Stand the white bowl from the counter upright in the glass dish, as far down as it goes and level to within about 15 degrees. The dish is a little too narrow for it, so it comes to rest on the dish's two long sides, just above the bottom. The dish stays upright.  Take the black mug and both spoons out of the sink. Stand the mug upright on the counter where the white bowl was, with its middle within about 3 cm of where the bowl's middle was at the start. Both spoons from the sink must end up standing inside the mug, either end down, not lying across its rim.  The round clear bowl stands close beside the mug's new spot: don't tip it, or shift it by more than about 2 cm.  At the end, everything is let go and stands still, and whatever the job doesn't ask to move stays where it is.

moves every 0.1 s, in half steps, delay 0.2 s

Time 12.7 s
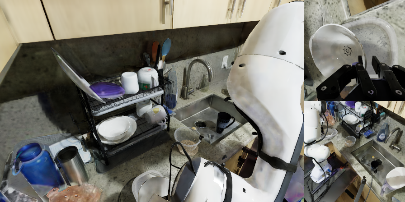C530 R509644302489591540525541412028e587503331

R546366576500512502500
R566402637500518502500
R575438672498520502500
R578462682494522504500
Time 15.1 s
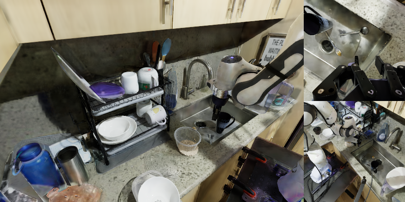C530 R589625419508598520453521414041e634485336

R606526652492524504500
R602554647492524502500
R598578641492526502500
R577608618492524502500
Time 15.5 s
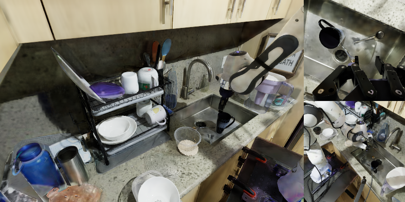C530 R607628438508599515440517422041e632488348

R557630599492524502500
R534622574494516502500
R517604555496512502500
R506564544
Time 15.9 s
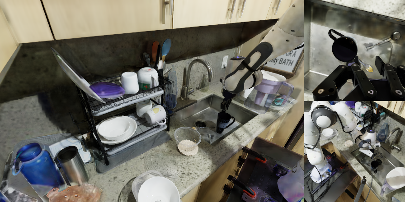C530 R618643450509599508429512430041e628495364

R500530534
R498504530
R497494526
R499492522
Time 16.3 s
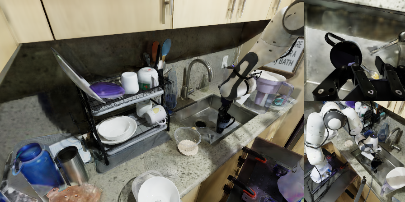C530 R619652452510599506428511432041e625501374

R499494520
R501496516
R503498510
R500500506
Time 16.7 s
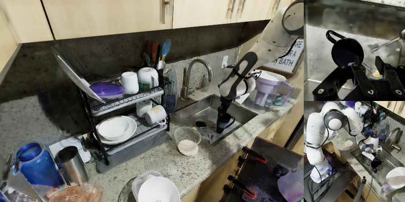C530 R618651454509599507427511433041e625501374

hold
hold
hold
hold
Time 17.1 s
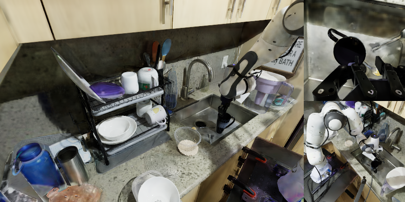C530 R618651455508599507428511432041e625502374

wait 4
R502518502
R504536504
R508560506500500500493
R511578509500500500493
R509574512500500500492
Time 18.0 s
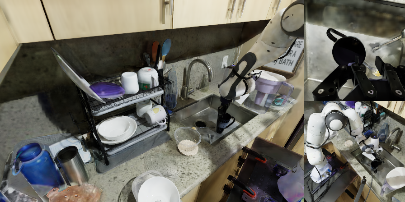C530 R619654455508599508428511432039e625504377

R507562512
R503538510
R498518508
R498504506
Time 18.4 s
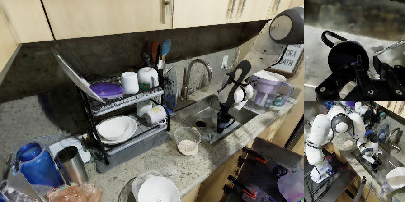C530 R620665456509599507427511432031e623509383

R498496504
R498496502500500500468
R500498500500500500468
R500500498500500500471
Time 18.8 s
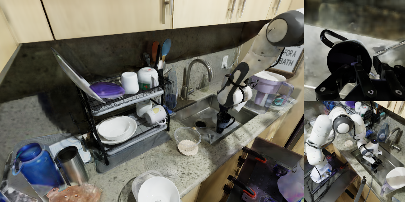C530 R620665457509599508428512432029e623511384

R500500498500500500482
R500500498500500500491
R500498498500500500492
R500482498500500500492
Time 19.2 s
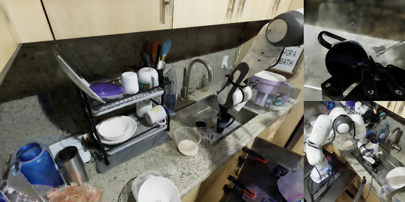C530 R620666457509599508428512432008e623511384

R500468498
R500440498
R500410498
R502392496
R504384492
R505398486
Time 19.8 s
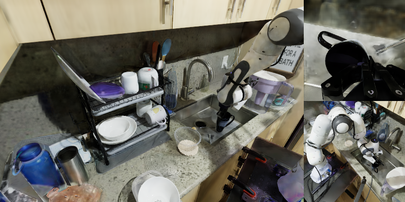C530 R619660458508599508427512432008e624508381

R507418482
R509444479
R509462479
R509472481
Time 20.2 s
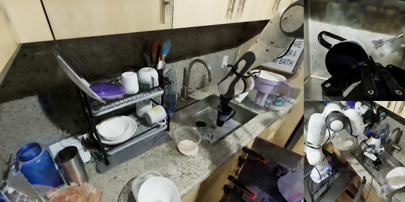C530 R619650459507599509427511432008e626503376

R509476483
R509474487
R507474490
R505474490
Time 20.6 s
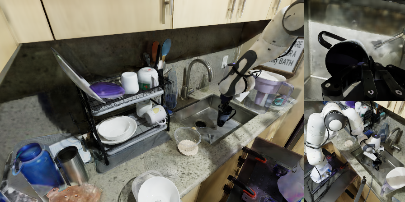C530 R619650458508599508427511432008e626501374

R504480492
R502488494
R500496496
hold
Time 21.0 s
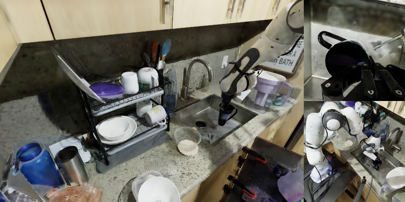C530 R620646457508599508428511432008e627500372

R498506502
R498506504
R500504504
R500504506
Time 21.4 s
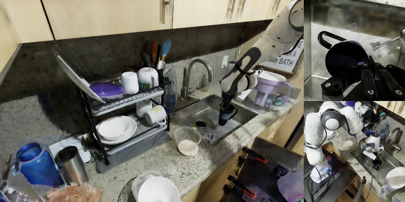C530 R620646456508599508428511432008e627499370

R496484502
R492464498500500500492
R485424489500498500492
R481386483500496500492
R477348473500494500492
R472324463500494500492
R465316446502494502492
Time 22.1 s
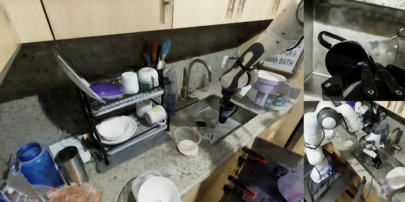C530 R618635456509599507430511430008e629494363

R456320432502492502492
R441340409502492502492
R426360394500490500492
R409394377502490500492
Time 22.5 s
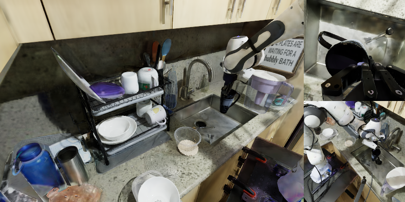C530 R612609449509599507432511427008e635487345

R399422369502490500492
R392454362502492500492
R392478360502492500492
R390494360502492502492
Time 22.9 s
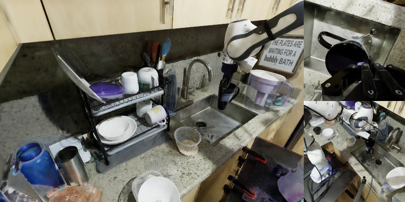C530 R597595431509599507436511424008e640485328

R388502360500494502492
R386504360500494504492
R384504360500494504492
R384502362500494502492
